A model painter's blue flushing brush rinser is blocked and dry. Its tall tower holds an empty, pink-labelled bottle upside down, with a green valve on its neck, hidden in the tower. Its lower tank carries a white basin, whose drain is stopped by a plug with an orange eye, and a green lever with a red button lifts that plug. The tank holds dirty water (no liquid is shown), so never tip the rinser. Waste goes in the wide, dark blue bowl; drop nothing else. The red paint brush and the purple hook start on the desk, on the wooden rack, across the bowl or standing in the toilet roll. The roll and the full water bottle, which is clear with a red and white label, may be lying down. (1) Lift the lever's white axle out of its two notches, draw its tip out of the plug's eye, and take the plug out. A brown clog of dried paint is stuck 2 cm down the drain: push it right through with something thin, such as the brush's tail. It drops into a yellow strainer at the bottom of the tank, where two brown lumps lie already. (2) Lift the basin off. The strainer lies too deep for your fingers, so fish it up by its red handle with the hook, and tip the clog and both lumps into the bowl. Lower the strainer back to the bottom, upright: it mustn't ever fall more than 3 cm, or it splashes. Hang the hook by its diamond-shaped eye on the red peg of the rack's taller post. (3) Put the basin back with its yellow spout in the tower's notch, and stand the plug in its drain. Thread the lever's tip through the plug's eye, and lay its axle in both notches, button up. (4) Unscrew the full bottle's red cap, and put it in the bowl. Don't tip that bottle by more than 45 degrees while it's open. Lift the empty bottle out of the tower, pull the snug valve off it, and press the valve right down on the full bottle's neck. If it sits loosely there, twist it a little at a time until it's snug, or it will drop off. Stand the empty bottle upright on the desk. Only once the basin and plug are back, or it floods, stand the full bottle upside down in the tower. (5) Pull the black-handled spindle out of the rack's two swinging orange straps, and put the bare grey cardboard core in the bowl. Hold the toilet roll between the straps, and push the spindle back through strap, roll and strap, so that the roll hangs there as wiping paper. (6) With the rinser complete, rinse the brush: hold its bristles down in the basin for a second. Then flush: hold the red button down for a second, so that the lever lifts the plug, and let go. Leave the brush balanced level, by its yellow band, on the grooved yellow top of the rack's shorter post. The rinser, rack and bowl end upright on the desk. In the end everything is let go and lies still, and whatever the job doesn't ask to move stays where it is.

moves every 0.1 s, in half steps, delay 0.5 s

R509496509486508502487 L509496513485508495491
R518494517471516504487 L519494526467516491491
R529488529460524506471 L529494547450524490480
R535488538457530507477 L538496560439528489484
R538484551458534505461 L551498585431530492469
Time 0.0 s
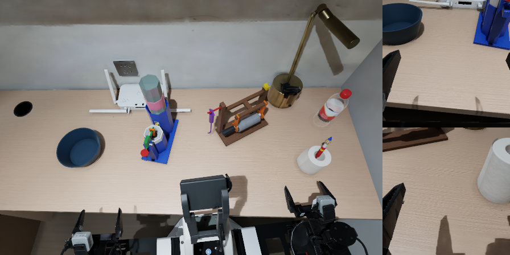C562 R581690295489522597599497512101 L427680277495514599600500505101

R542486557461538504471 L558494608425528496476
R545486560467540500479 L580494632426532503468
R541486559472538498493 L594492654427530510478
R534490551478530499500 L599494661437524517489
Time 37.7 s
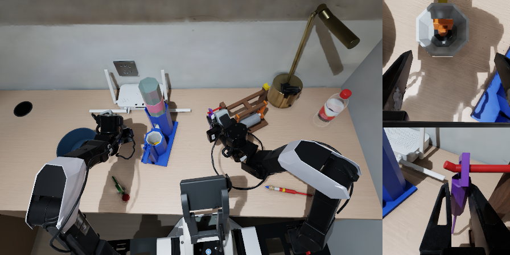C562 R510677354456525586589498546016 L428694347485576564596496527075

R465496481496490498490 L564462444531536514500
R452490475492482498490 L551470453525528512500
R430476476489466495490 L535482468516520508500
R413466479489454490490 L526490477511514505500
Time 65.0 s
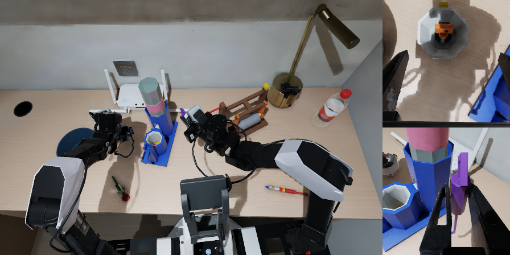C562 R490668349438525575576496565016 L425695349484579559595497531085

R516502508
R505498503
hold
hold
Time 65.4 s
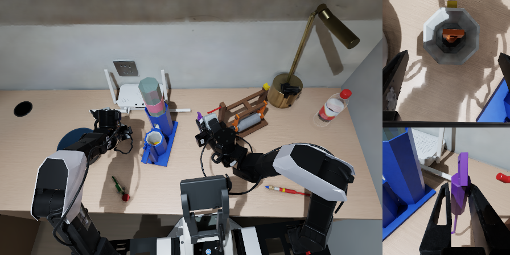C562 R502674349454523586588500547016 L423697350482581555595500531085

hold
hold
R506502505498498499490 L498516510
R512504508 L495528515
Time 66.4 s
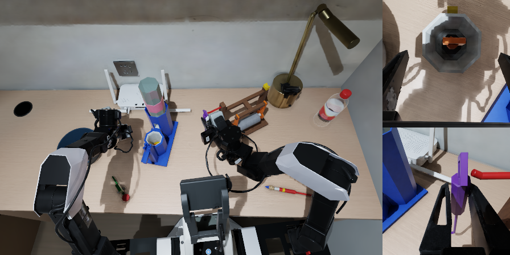C562 R506675351455524586589501546016 L422700352482581556595500531085

L496514509
L496514509
L498512508
L498508504
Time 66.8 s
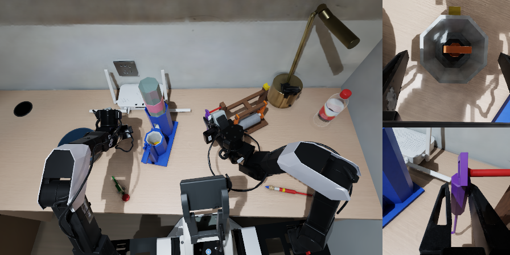C562 R507676352455524586589501546016 L422704354483582554595500530085

hold
L500500500500502500468
L500500500500502500468
L500500500500500500481
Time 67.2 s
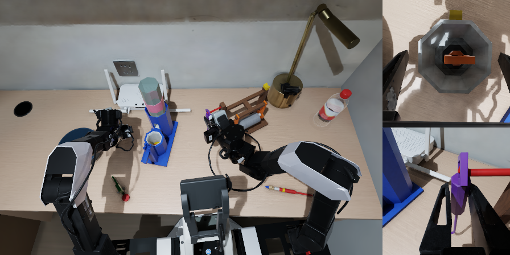C562 R508676352455524586589501546016 L421707355483582554595500530085

L500500500500500500488
L500500500500500500488
L500500500500500500488
hold
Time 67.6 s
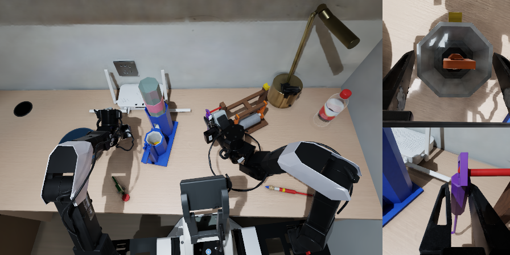C562 R508676352455524586589501546016 L421707356483582554595500530069

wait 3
R505502503 L502476501
R508506506 L503454499
R512504508 L528430491501516507490
R513504506 L551414484504532515490
R509508504 L583398473505546518490
R505510503498500499490 L597390466506550516490
R502508501 L607390464509550509490
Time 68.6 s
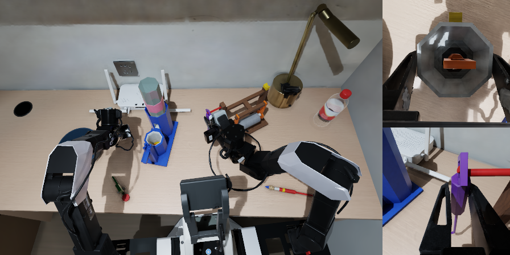C562 R508676353455524586589501546016 L421707355483583553595501530066

R500506500 L610396463510546502490
R500504500500498500514 L606422466507536490490
R500504500500498500514 L602444470505526480490
R500504500500500500511 L582484481498512481490
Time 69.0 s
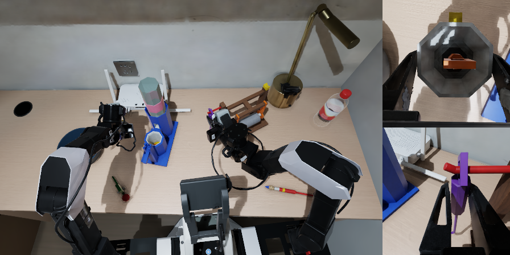C562 R510677354455524586589501546016 L430693351486583554599511508066

L565514488494506484490
L537526495495504491490
L516532499
L506516501
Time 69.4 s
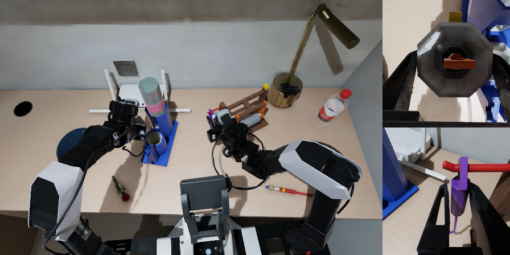C562 R510677354454525586588500547023 L449678344502581559598511483066

L504504500
L504496500
L503496499
L504496500
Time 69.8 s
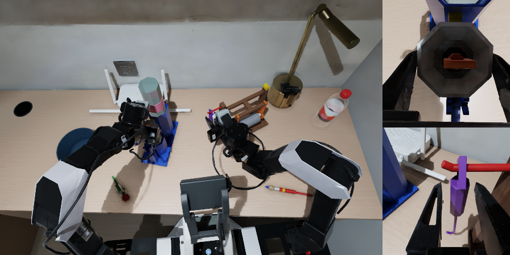C562 R511677354454524586588500547029 L458680342511582556598502479066

L504494500
L503496499
L502496501
hold
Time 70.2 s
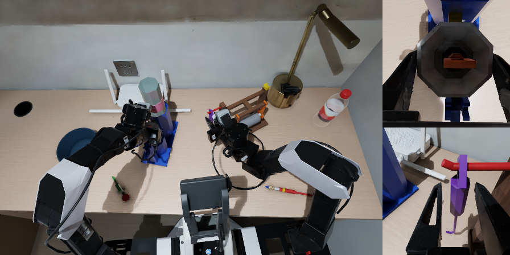C562 R511678354454525586588500547029 L458682342511582556598502479066

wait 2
R508492484 L503506497
R515486467 L507514494501500498490
R515484472 L506514496
R512486475 L502520496
R513490477 L498524499
R512492479 L496524498
R509490486 L496522500
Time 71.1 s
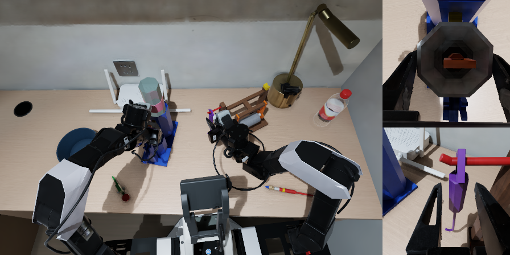C562 R512678353455525586589500546029 L459682342512582556598501479066

R507494490 L497520501
R504494491 L496522500
R503494493 L496520500
R502494496 L496520500
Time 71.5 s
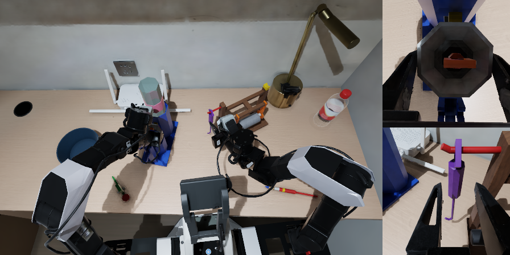C562 R514676348455525586588500547029 L460685342512582557598500478066

R503496499 L496522500
R501496498 L496522500
R503496499 L496516500
R503496499 L496510500
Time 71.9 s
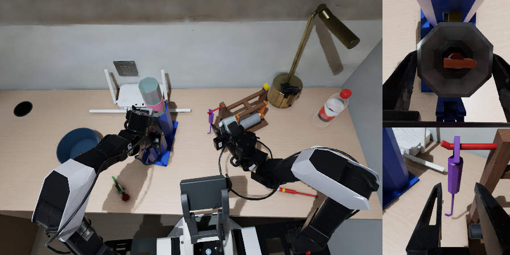C562 R515675346455525586588500547029 L460687342513581557598500478066

L497506503497498501516
L497506503497498501516
L496506500499500502511
L495508497
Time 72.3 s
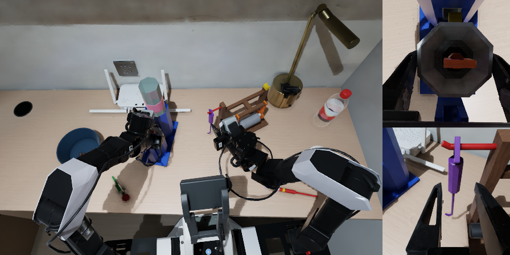C562 R515675346455525586588500547029 L460690341513581557598500479066

L495508497
hold
hold
hold
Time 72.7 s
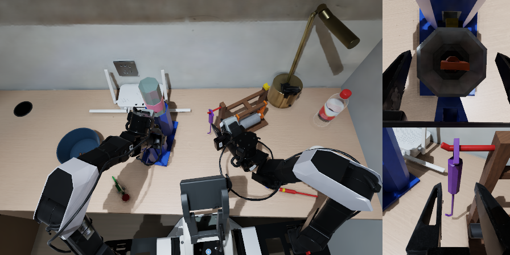C562 R515675346455525586589500546029 L460690342513581557598500479080

hold
hold
hold
hold
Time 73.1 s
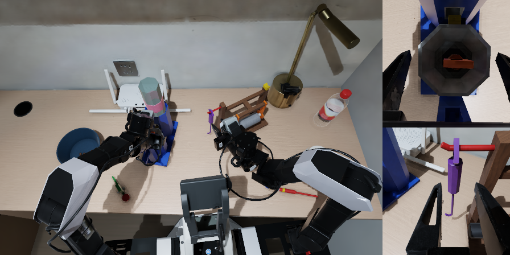C562 R515675346455525586589500546029 L460691342512581557598500479081

L498474486
L496450471
L493430457506496496500
L490422449510494493500
L480442425508490493482
L471464410506484492482
L459502393500480500472
L451526387496478505481
L444552392495462502480
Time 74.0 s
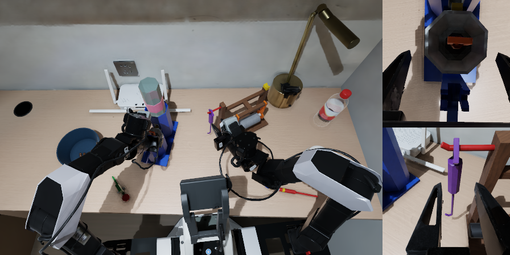C562 R515675346455525586589500546029 L458684336511582556598500481081

L438562405496446500488
L442564425497442501494
L446562442500442500500
L456554457502452501500
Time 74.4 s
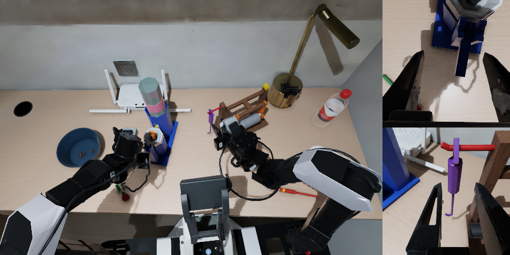C562 R515675346455525586589500546029 L450683319503582557600500496051

L463546465503460503500
L477532478503472503500
L484524486500484504500
L494512495501492503500
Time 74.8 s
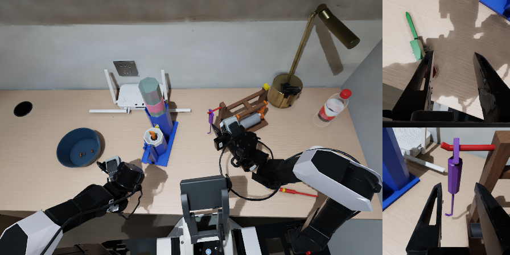C562 R515675346455525586589500546029 L437696302480584551593500536035

L499504497
hold
hold
hold
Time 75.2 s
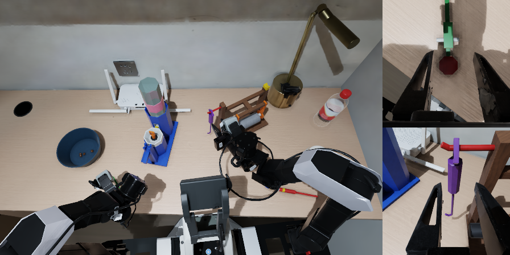C562 R515675346455525586589500546029 L430703296466582546580500559035

L495516511
L488528516501500498500
L484528510
L483524508500494500500
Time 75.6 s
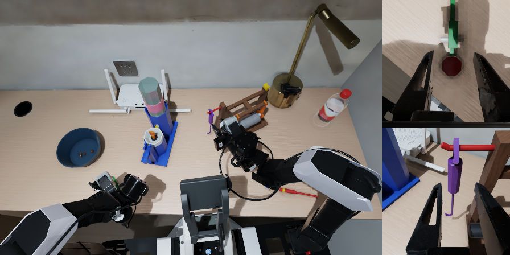C562 R515675346455525586589500546029 L429704295464582545579501561035

L487522509
L488522508
L489516506
L491516505
L493514506501498498500
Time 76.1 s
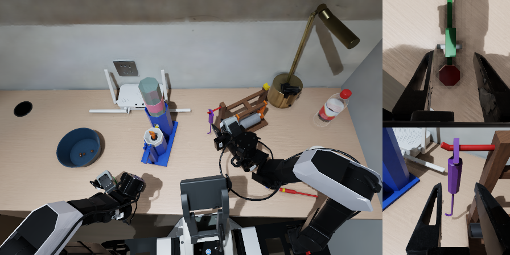C562 R515675346455525586589500546029 L428708298465581546579499561035

L492516503
L492514503
L495510502
L497504501
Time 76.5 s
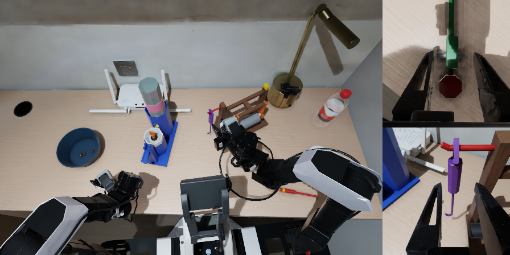C562 R515675346455525586589500546029 L427711300465581546579499561035

L498502499500500500465
L500502500500500500465
L500500500500500500480
L500500500498500499490
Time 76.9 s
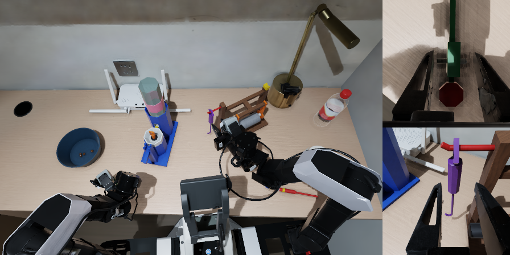C562 R515675346455525586589500546029 L426714301465581547579498562035

L500500500498500499490
L500500500500500500490
hold
hold
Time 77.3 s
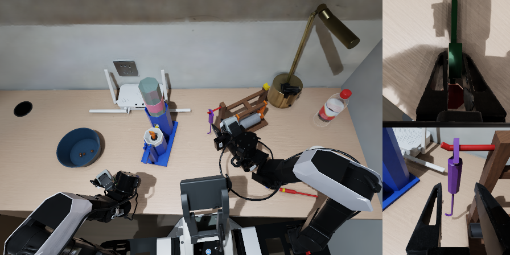C562 R515675346455525586589500546029 L425714301465581547578499562011

hold
hold
R515498500510500478500 L505476504501504498490
R530498501520500456500 L509454509503506497490
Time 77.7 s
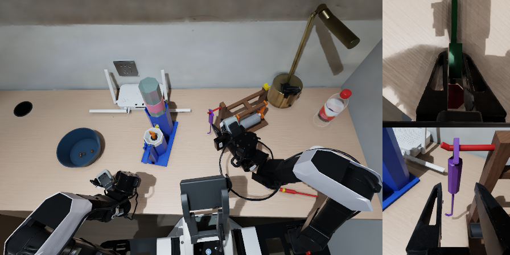C562 R515675346455525586589500546029 L425714301465581546578498562011

R557496500522506442514 L527426528507516494490
R576498502523512431514 L543412540510528492490
R609506507513526438521 L557394553511536490490
R632518511506540450515 L563386554510540489490
R641528515499552469521 L570380559509544491490
R640534517495560487514 L571384557505546494490
R636534521498566504520 L569400552498550499490
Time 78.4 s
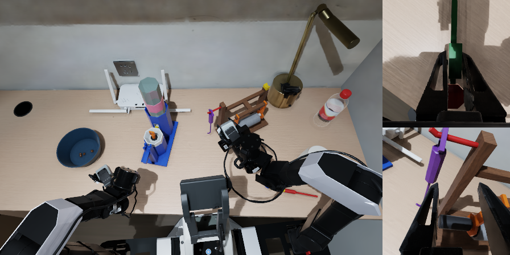C562 R523675346466526590583464542039 L428706303469582548583499555011

R633532522503570512514 L565420546491552505490
R630536525510572520511 L555462530483548508490
R629534527518574524505 L544494518479544508490
R625532525528572526500 L529518513481532509490
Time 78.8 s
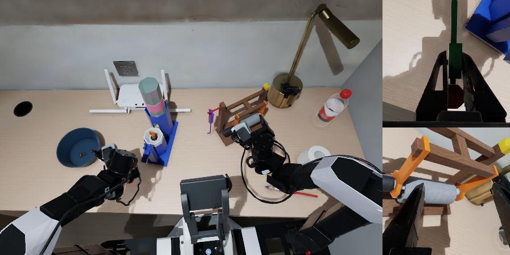C562 R549678348503529596577438516065 L440685313489582557596493528011

R623530524534570527500 L519522520486518507490
R609528522536562523500 L510520520492508503490
R598524521535554519500 L507516523
R579522519533542515500 L502508514
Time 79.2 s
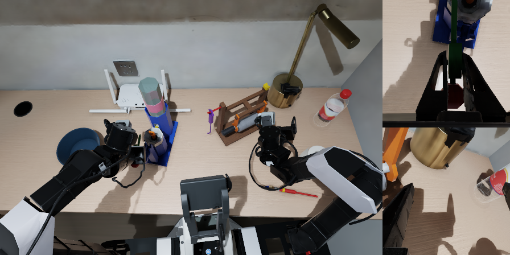C562 R576684352546528584582449472085 L452671320507585552600497492011

R568518516532536513500 L500502509
R545512512523524508500
R531508510514516504500
R515504505508508502500
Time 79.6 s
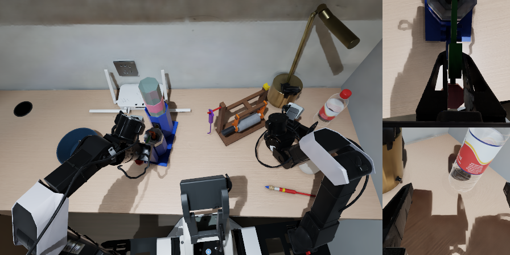C562 R599689356576522561565477427086 L456674323510590543598499479011

R505502503
R501502503
hold
hold
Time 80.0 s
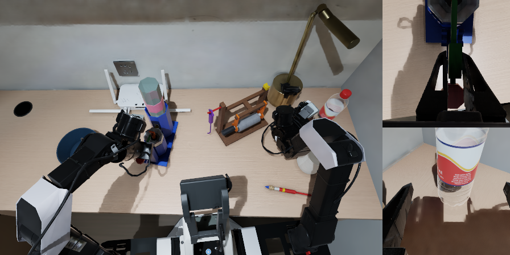C562 R611692359586518547548498412086 L456675324509590543598500479011

R521506512499498502500 L501506503
R542512524499496502500 L501514507497502501490
R551512524 L501516512
R547512522498498499500 L501516516
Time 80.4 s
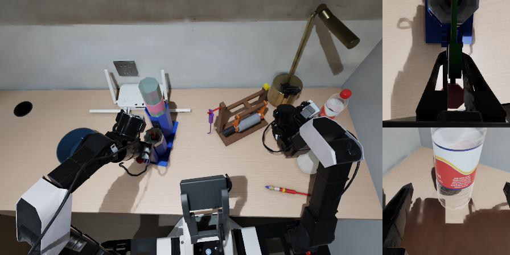C562 R612692359587517546546500411086 L456675324510590543598499480011

R527506513 L501510512
R524506511 L502508510
R524506515 L503504512
R518506513 L502504510
R520504509500498500500 L501504507
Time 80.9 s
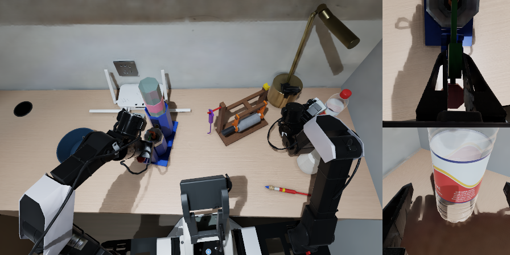C562 R619694363586518547548500412086 L456677326510590542598499479011

R517504510 L501504507
R516504508 L501504507
R512504508 L500504504
R506502507 L499508502497500501490
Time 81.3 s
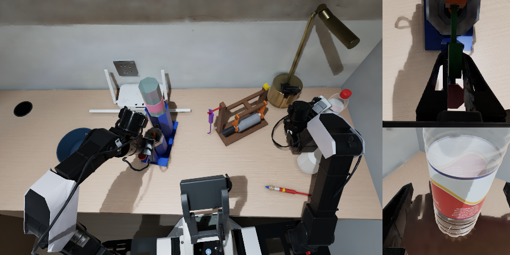C562 R624695365586518547548500412086 L457678328510590542598499479011

R502502505 L498510499
R499500502500498500460 L499508497504500502490
R499500502500498500460 L499506497509500500490
R499500502500498500469 L499504493510500498490
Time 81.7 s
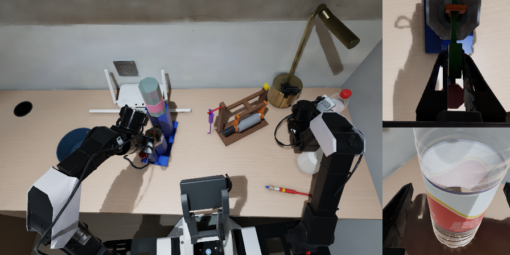C562 R627696366586518548549500413086 L457678330510590542598499479011

R499500502500498500481 L497502492510500498490
R499500502500498500481 L499502493511500501490
R499500502500500500481 L498502495511500501490
L500500496507500499490
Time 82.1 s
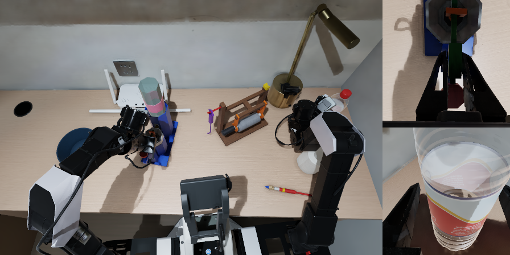C562 R628696367586518548549500413066 L457680331510590543598499479011

L500500496
L500500496500500500519
L500498496500500500519
L499498497499500502515
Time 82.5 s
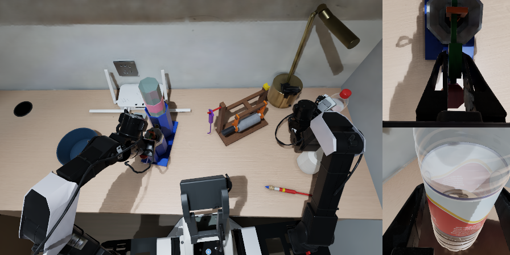C562 R628696367586518549549500413061 L457680330511586550598500479011

hold
hold
hold
hold
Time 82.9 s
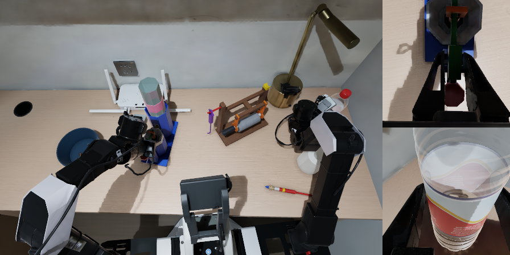C562 R628696367586518549549500413061 L457681330511585551598500479021

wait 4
R500482500 L498476486
R500464500 L495452473
R491450496502496501490 L499444473505512504500
R480436495506492501490 L504450478507526510500
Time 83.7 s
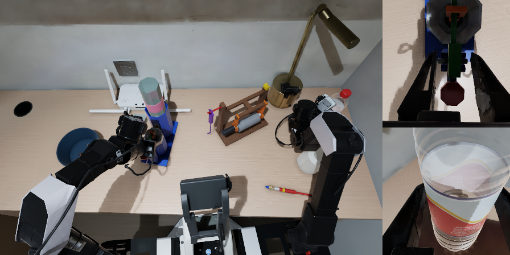C562 R628696367586518549549500413061 L457680330511585551598500479030

R453440487511484505490 L512470484504544520505
R428454480513474510490 L518484491503558526505
R404470473509464513490 L525490494504568529507
R396474467509462513490 L527490495504572530500
R391468465511458514490 L528490493505574533506
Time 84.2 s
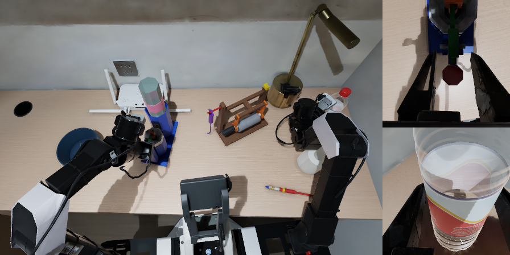C562 R627694366584522549551495414061 L456673325511586551596504473030

R388468466510456516490 L528490493507576532500
R389468464510454516490 L529490494508576530506
R387470463510452516490 L529490494508576530505
R387472463509452513490 L529490494511576529507
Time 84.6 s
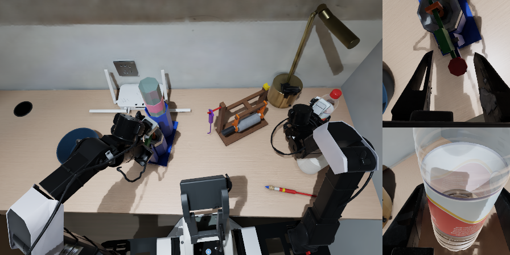C562 R612692362571528564567499426061 L459669323515586549573524436037

R388472466509450513490 L530490492511578529505
R387472467508448510490 L530490492512578527500
R388470466508448510490 L531488495512576526500
R385470467509448509490 L529490494514576526500
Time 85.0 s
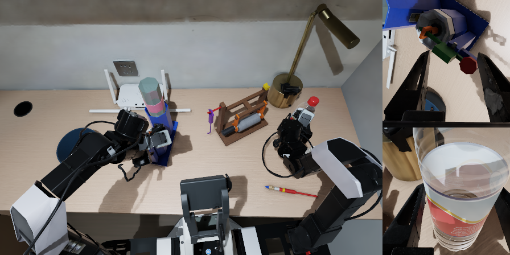C562 R590692355544535582587506451061 L463666322519587545520541411044

R385470467508446506490 L529490494514578526500
R384472470510446502490 L528492491515574525500
R383470472513448501490 L527492495516570523500
R381472476514448498490 L525494494513562519500
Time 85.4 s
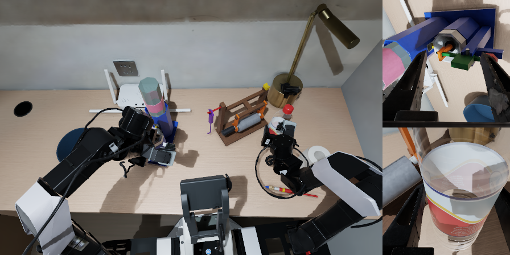C562 R567692347510540591598511485061 L468663320524588541459547422050

R379472477518448495490 L522494495512554517500
R378468483524450491490 L518496495510548516500
R376468487527450490490 L515496496509542513500
R376470491534452489490 L512500499504524506500
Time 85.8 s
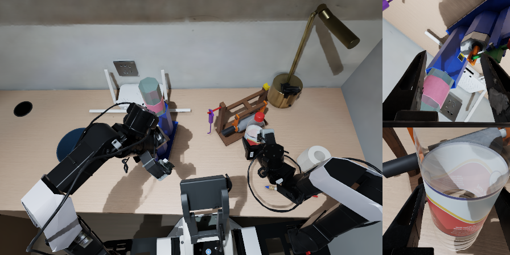C562 R545692339476541588597509522061 L473661319528588538417542464050

R376468496538456489490 L507504499500506500500
R385472500536462493490 L503504499
R395470502537466495490
R412470503533474500490
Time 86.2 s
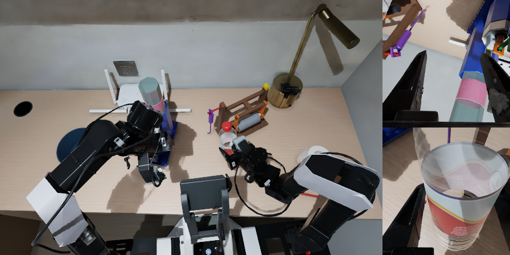C562 R522693333449540576582495557061 L476659318530589535405531502050

R424474502528480502490
R444476503520486505490
R460476501515490507490
R479476501510496507490
